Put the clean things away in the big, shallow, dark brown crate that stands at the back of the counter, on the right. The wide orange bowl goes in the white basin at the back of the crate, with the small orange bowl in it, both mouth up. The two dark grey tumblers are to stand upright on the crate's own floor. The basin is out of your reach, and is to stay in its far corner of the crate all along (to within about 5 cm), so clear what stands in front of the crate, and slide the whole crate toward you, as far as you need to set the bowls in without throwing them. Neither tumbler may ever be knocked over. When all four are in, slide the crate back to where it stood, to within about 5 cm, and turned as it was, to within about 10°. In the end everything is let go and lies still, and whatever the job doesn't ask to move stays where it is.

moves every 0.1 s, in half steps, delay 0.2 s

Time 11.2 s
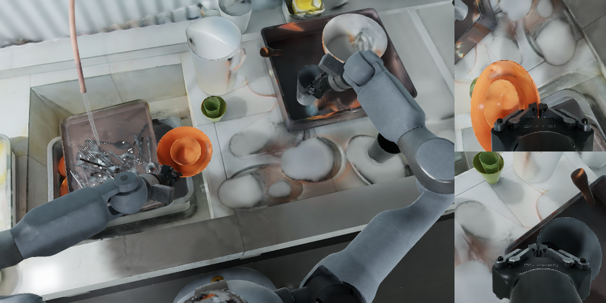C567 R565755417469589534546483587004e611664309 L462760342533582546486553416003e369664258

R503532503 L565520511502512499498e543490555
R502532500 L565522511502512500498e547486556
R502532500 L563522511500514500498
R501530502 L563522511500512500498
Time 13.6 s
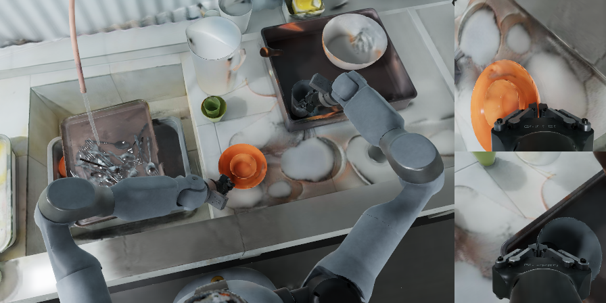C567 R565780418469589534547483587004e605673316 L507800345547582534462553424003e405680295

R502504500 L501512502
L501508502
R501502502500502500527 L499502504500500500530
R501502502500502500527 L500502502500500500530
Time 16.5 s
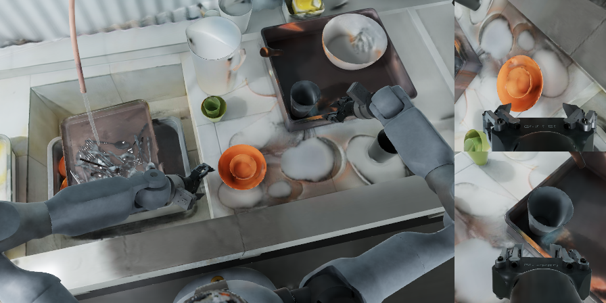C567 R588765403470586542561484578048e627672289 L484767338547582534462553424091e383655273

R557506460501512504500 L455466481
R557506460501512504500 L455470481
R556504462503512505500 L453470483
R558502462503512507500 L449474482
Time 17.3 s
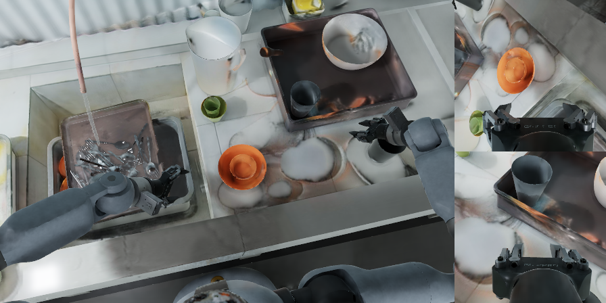C567 R612767387472582549574486565048e636686263 L464754331547582534462553424091e370650250

R558502464503512505500 L447488482
R553502465503510505500 L451492482
R546502470501508504500 L458494486
R540502476501508502500 L466496488
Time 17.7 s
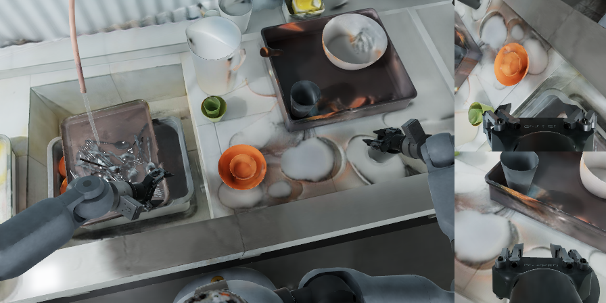C567 R623767380473580553580487559048e636693253 L453751327547582534462553425091e365651238

R525502487 L481496494
R521504488500504500500 L483498494
R521502488500504502500 L481498494
R524504487 L483498494
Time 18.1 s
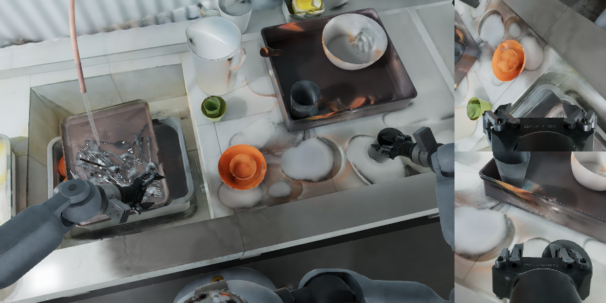C567 R629767376474579555583488555048e636696247 L448750325547582534462553424091e363654231

R521504488500504500500 L486498497
R516502491 L486498497
R512502491 L486500497
R510502492500502500500 L488500499
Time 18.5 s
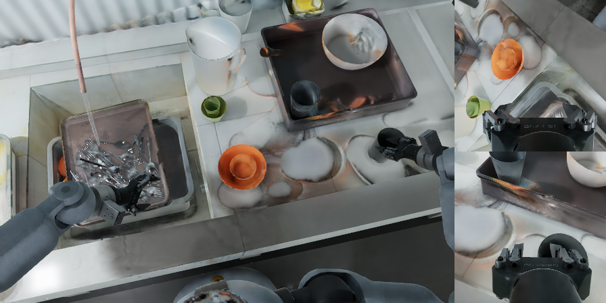C567 R633768374475579556584489553048e636696245 L445750324547582534462553425091e362655228

R512504493e501488494 L488500499
R512504493500502502500e503486495 L490498498
R510502494 L494498499
R507502497
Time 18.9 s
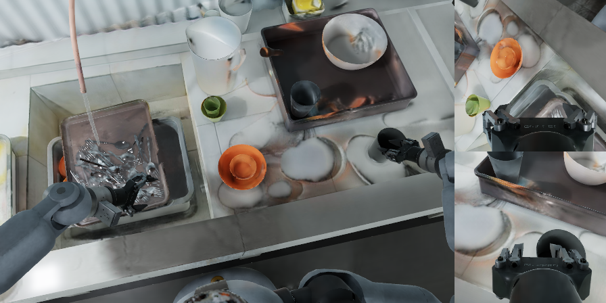C567 R635768373475578557585489552048e636696244 L442750323547582534462553424091e361656226

hold
hold
hold
hold
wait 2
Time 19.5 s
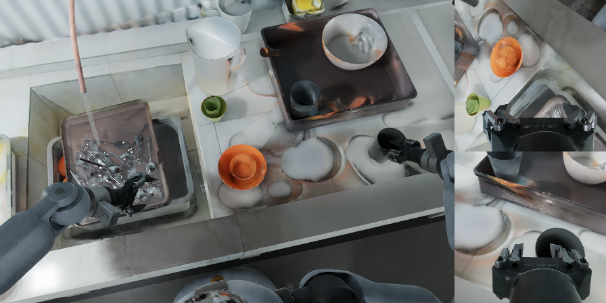C567 R635768372475579557585490552048e636695244 L442750323547581534462554424091e361656225

hold
R499522506
R497542514
R497554514
R496556516
R497550514
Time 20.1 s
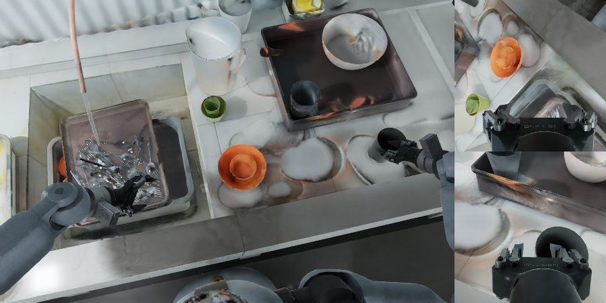C567 R635773374475578557585490552048e636694247 L442750323547581534462553425091e361656225

R497544512
R501526506500500498460
R502510500500500498460
R502500500500502500463
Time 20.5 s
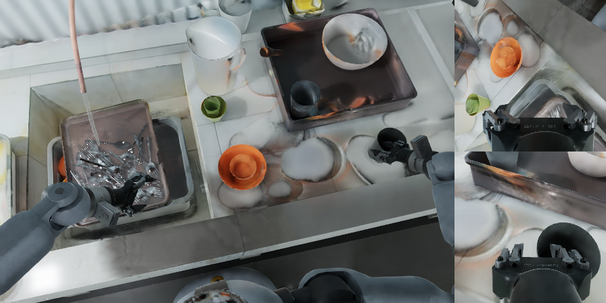C567 R634781377475578557585490552048e637693252 L442750323547581534462553425091e361656225

R500500500500500500483
R498500500500500500494
R498502500500500500494
R500502500500500500494
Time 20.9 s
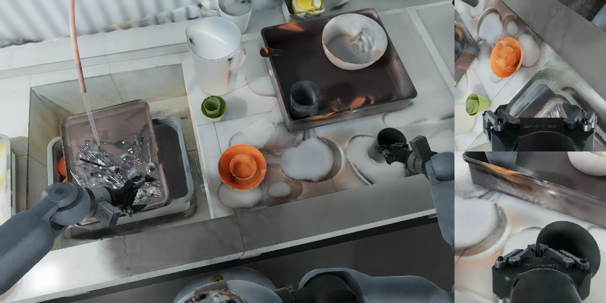C567 R634782377476578557585489551007e637692253 L442750323547581534462553425091e361656225

R500480500
R500460498
R497426503
R495406505
R496398509
R496404507
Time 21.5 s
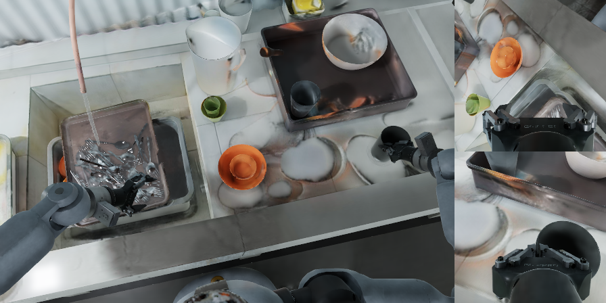C567 R635774376476579556585490551007e637693250 L442750323547581534462553425091e361656225

R497442505
R497478503
hold
hold
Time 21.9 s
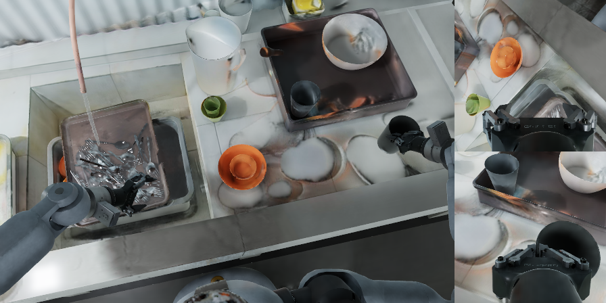C567 R634759377475578557585489551007e636694247 L442750323547581534462553425091e361656225

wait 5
R485488521
R472478541500498500495
R461468555
R467472554500496500495
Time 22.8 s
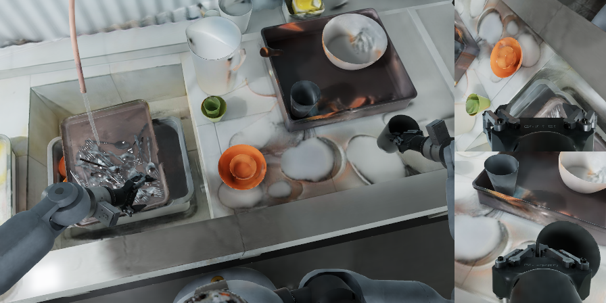C567 R632758379475578557585489551007e636693249 L442750323547581534462553425091e361656225

R465474553
R467474554498496500495
R465476553
R467478556500498498495
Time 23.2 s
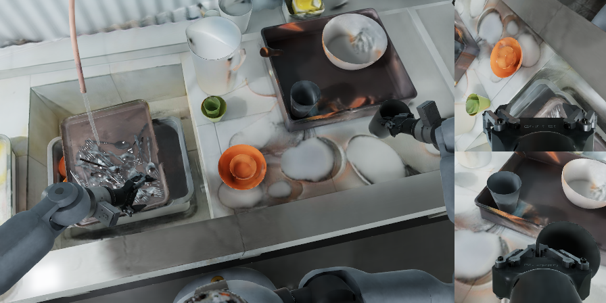C567 R624751390473578556584490554007e636688260 L442750323547581534462553425091e361656225

R467482554500496498495
R467484556
R466488558498498500495
R467490556499496498495
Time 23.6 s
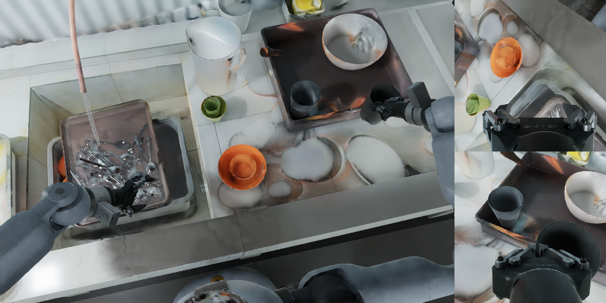C567 R617747400472578556582490556007e635682269 L442750323547581534462553425091e361656225

R468494556
R468498558500498500495
R466504558500496500495
R470508557
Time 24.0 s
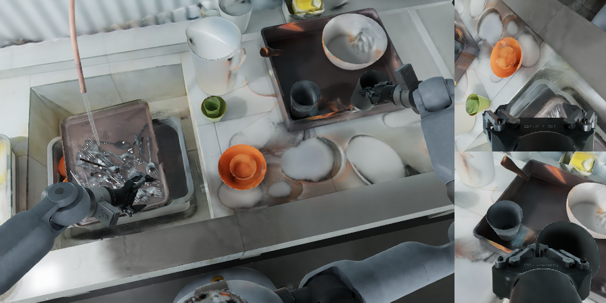C567 R608744413470578555581490558007e630674284 L442750323547581534462553425091e361656225

R468512556499498498495
R468516558499496498495
R468522556
R471530555500498498495
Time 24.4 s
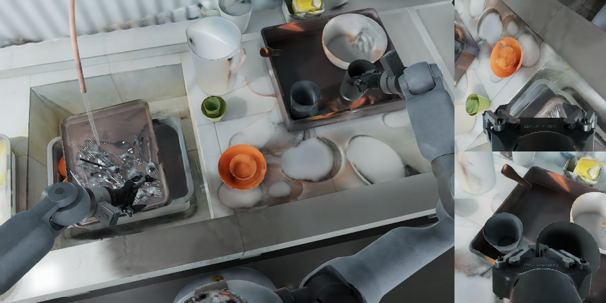C567 R600745424469579554579490561007e622671296 L442750323547581534462553425091e361656225

R477544546
R481554539
R492564527500500500495
R495568519
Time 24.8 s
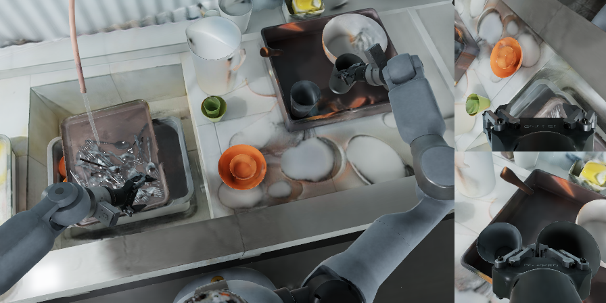C567 R593752434468579553577490562007e613673308 L442750323547581534462553425091e361656225

R502570511
R503568505
R504542501
R506536501
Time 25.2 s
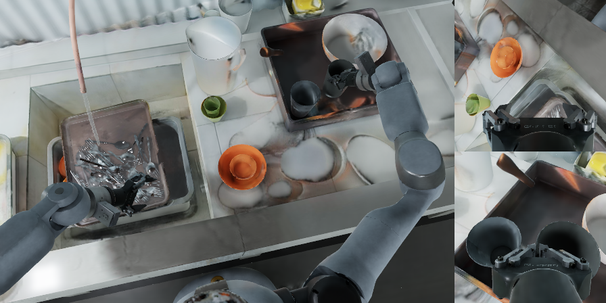C567 R591766438467578553577490563007e608679314 L442750323547581534462553425091e361656225

R503534507e480510516
R503540503e479510518
R509532498
R510524500
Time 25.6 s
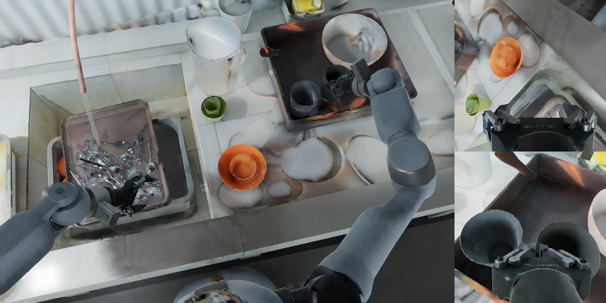C567 R591773438467578553577490563007e605682316 L442750323547581534462553425091e361656225

R506520501
R503518503
R503514503
R503510503
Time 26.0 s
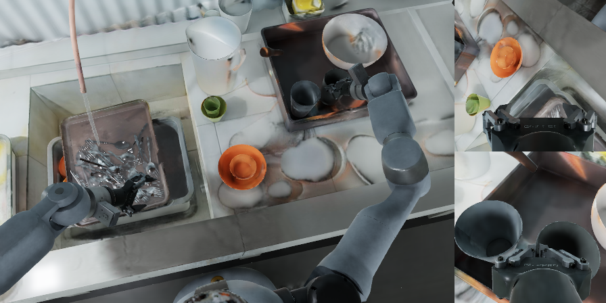C567 R592779437468579553577490563007e604684317 L442750323547581534462553425091e361656225

R501510502e488500509
R501510504e485498511
R506512501
R508504502500500498525
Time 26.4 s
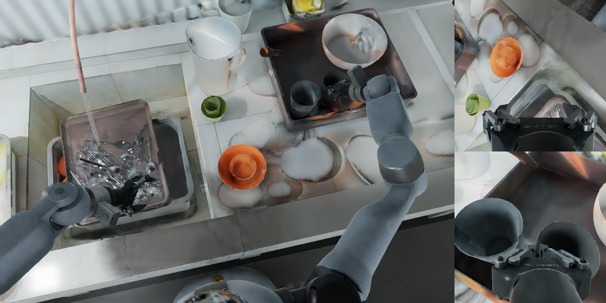C567 R591781438467578553578490562007e602685318 L442750323547581534462553425091e361656225

R506502501500500498525
R504502501500500498520
R504502501500500500506
hold
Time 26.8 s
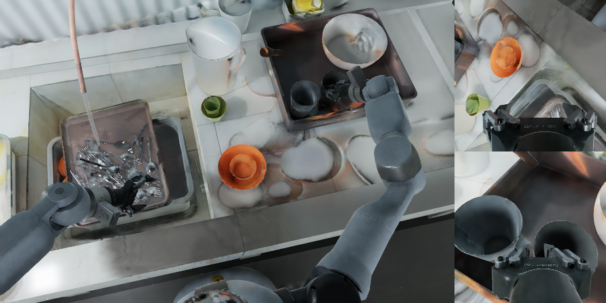C567 R591782438467578553577490563025e601685319 L442750323547581534462553425091e361656225

hold
hold
hold
hold
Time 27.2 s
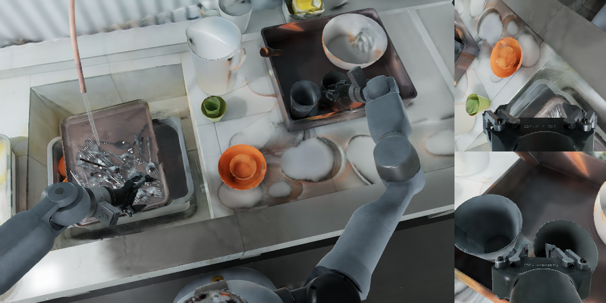C567 R592782438467578553577490563030e602684318 L442750323547582534462553425091e361656225

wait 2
R507468489
R513434480
R522408474499492494532
R524408469499484487532
R522434476498478481523
R525464481495474476507
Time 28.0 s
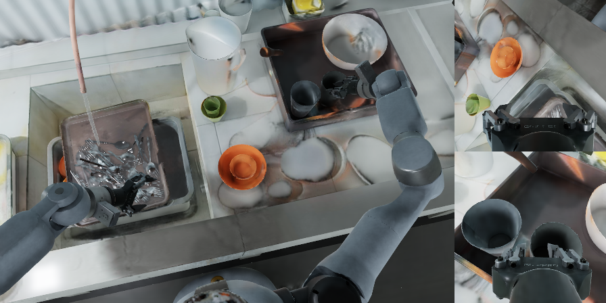C567 R596770433469580551574487566047e607676315 L442750323547582534462553425091e361656225

R526478484496472474500
R531476489498474475500
R532486487496474474500
R529492488496472472500
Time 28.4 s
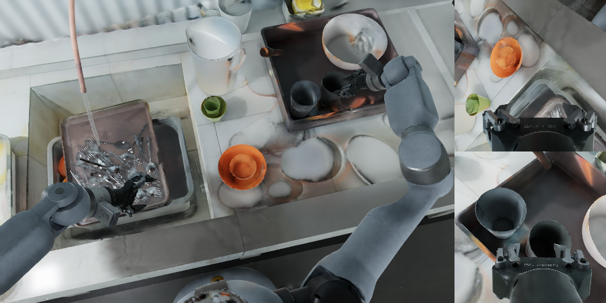C567 R601762429474587543557479579062e606669314 L442750323547582534462553425091e361656225

R530502486496472472500
R530508484496472474500
R530518484496472474500
R532522485496472472500
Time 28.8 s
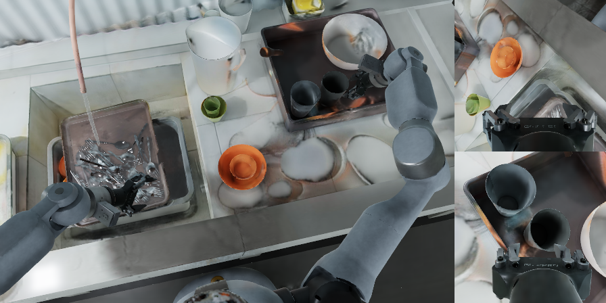C567 R607762425483592535534472590062e603667316 L442750323547582534462553425091e361656225

R530532484496472472500
R526538484494472474500
R522540483493474478500
R522536487496480481500
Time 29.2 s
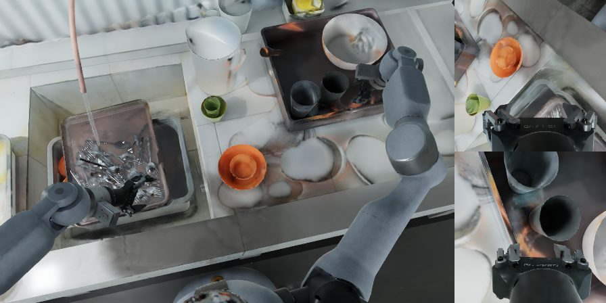C567 R613766423493595531513470595062e601666318 L442750323547582534462553425091e361656225

R521528488498484483500
R507520489498490491500
R503514495497492493500
R508514494498490491500
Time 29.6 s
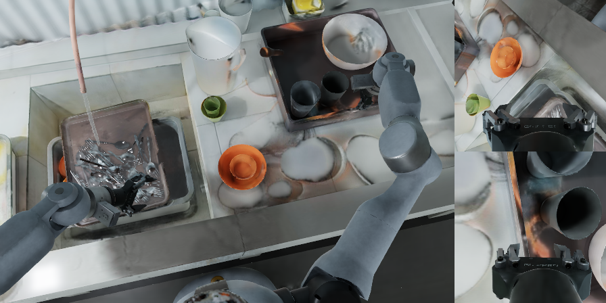C567 R618773420503596527493473596062e599667320 L442750323547582534462553425091e361656225

R507514496500492492500
R506514493499494496500
R505512495497494495500
R507512496497494493500
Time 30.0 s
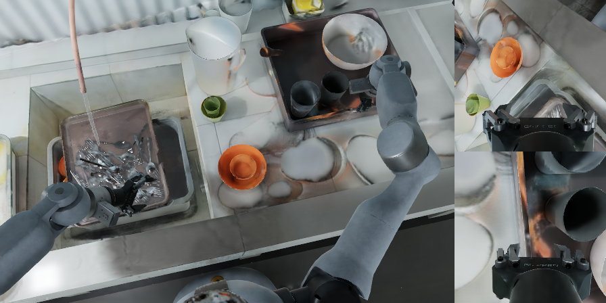C567 R619776419506596527486474596062e598667320 L442750323547582534462553425091e361656225

R507510497499494494500
R505508495499494496500
R501506496
hold
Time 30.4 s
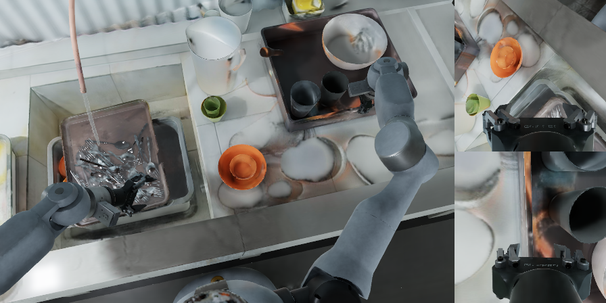C567 R621778419509596526481476595062e597668321 L442750323547582534462553425091e361656225

hold
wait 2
R500520500
R500540502
R500552502
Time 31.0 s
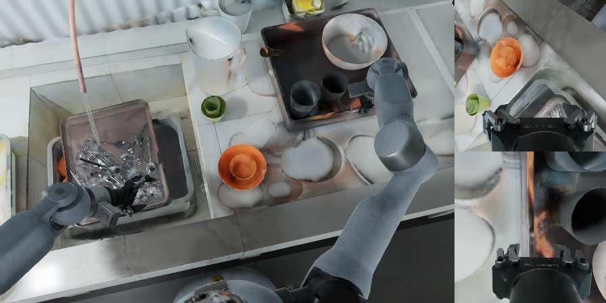C567 R621779418509596526480476595062e597668321 L442750323547582534462553425091e361656225

R501552506
R503548507
R503540507
R501520504502502500460
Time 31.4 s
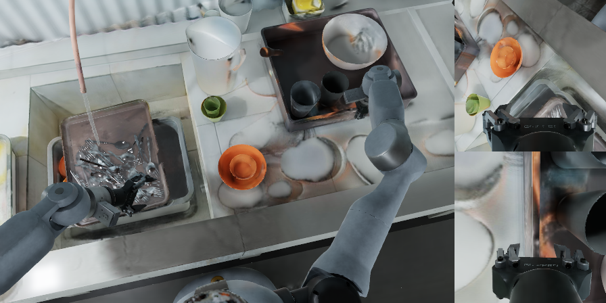C567 R621789419509596525480477595062e595675323 L442750323547582534462553425091e361656225

R499504504502502500460
R497498503502500500460
R498498501500500500468
R500498502500500500479
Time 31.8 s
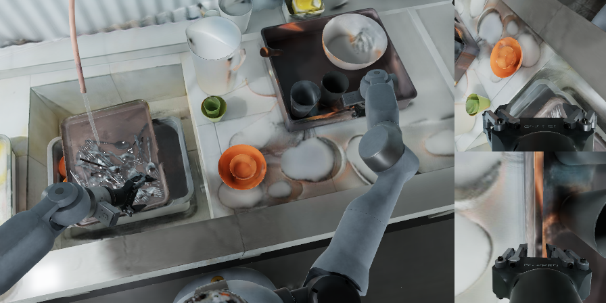C567 R621793419510596526480476595027e593679324 L442750323547582534462553425091e361656225

R499496506501500502485
R499496506501500502485
R499496506502502500485
R500496498
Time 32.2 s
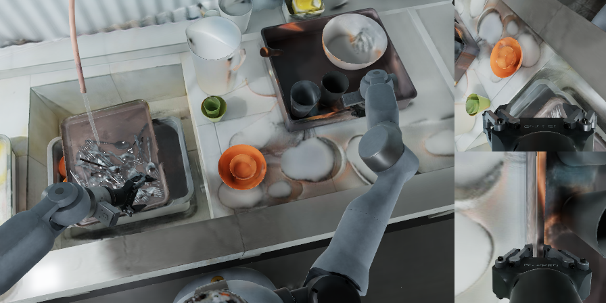C567 R621793419510596525479477595016e593679324 L442750323547582534462553425091e361656225

R502496490
R505496477
R512496466
R518494451
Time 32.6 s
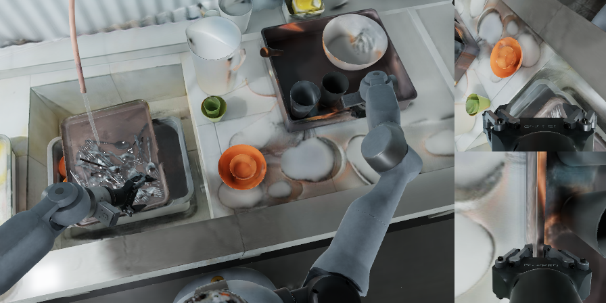C567 R621793418510596526479477595016e594677324 L442750323547582534462553425091e361656225

R519494443
R520494439
R518494440
R516494440
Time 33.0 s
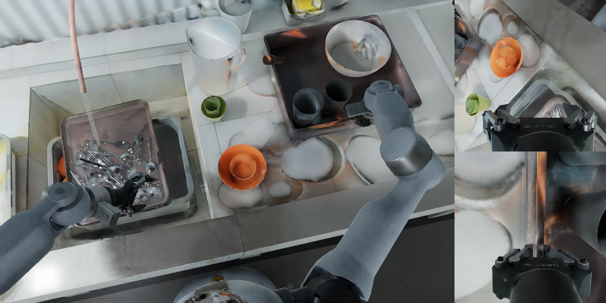C567 R624793409510596526479477595016e601670318 L442750323547582534462553425091e361656225

R516494440
R515494442
R514494442
R514496440e552494434
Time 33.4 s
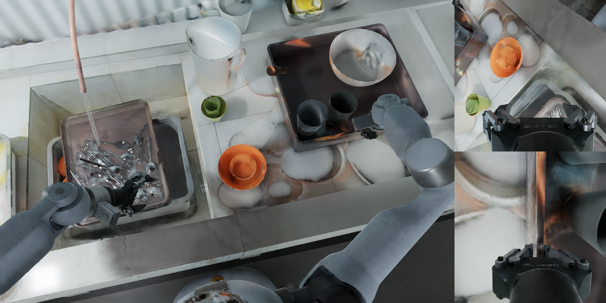C567 R628793395510596525479477595015e612663308 L442750323547582534462553425091e361656225

R514496440e553500430
R514496442
R512496439
R512498439
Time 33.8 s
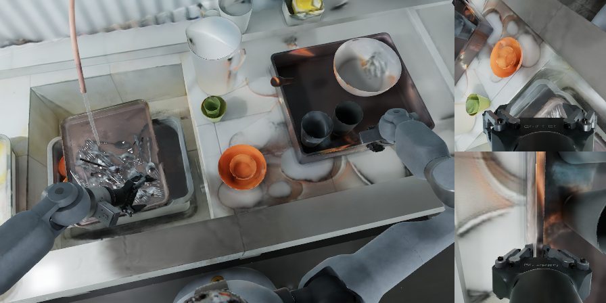C567 R631792382510596526479477595014e621662295 L442750323547582534462553425091e361656225

R512496441
R511496445
R510496449
R508496455
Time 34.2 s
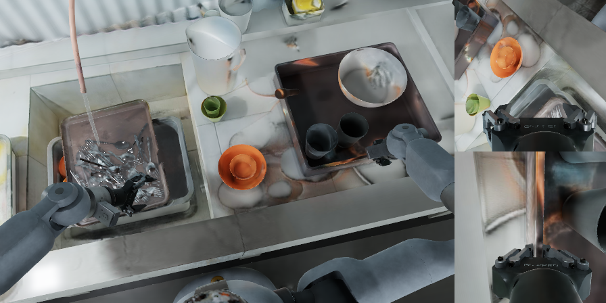C567 R635792370510596525479477595014e628663282 L442750323547582534462553425091e361656225

R512496458
R509498469
R507498479
R505498489500500500533
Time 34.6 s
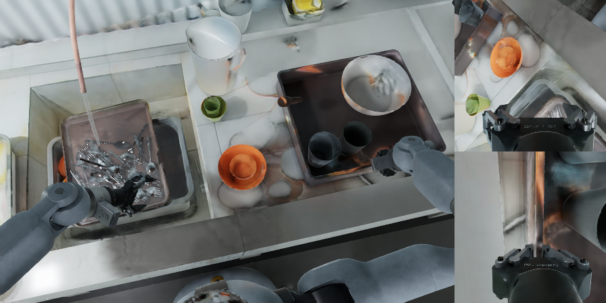C567 R636791361509596526480476595014e629657277 L442750323547582534462553425091e361656225

R503498495500500500533
R500498500500500500528
R498500501500500500510
hold
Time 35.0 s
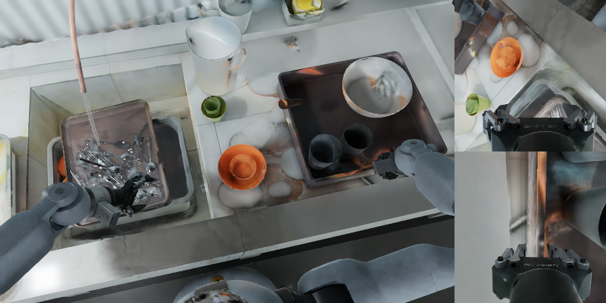C567 R638791359509596526480476595036e628655277 L442750323547582534462553425091e361656225

hold
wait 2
R498484500
R497468497
R499444496
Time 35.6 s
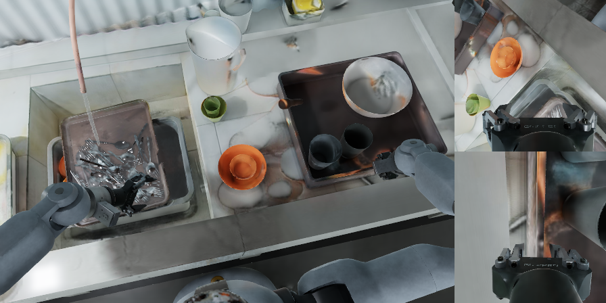C567 R637791359510596526480476595046e628655277 L442750323547582534462553425091e361656225

R496430491
R498424489
R498428489
R500458492
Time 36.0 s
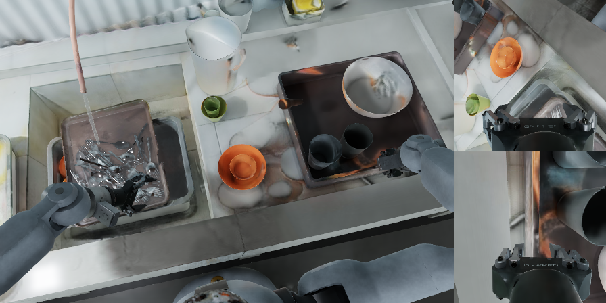C567 R636779358509596526480476595046e625645276 L442750323547582534462553425091e361656225

R501486496
R499502496
hold
hold
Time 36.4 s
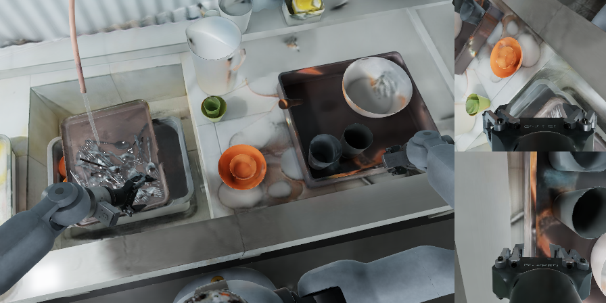C567 R636772357510596526479476595046e622638274 L442750323547582534462553425091e361656225

hold
R480490499500510508493
R459478501500520516493
R446468504500526518494
R439464506499528520500
R435462507499526522500
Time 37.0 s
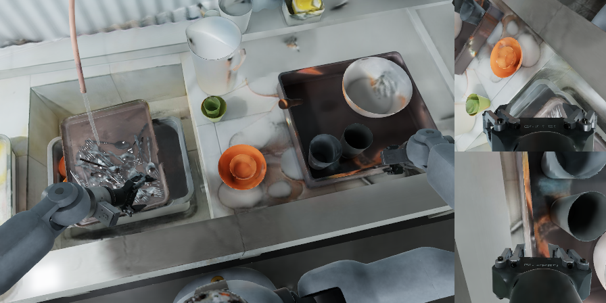C567 R632771356506597525488476596041e622637273 L442750323547582534462553425091e361656225

R437462508499526520500
R437466508501528521500
R433468505501528523500
R434474503499530522500
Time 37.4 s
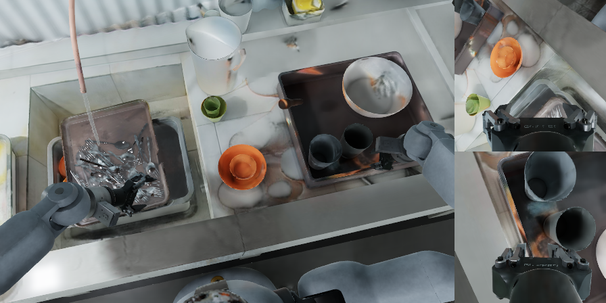C567 R618763357494597523516478596039e622636269 L442750323547582534462553425091e361656225

R433478505499530522500
R429484504498528524500
R429486504498530524500
R429492504498530524500e519526480
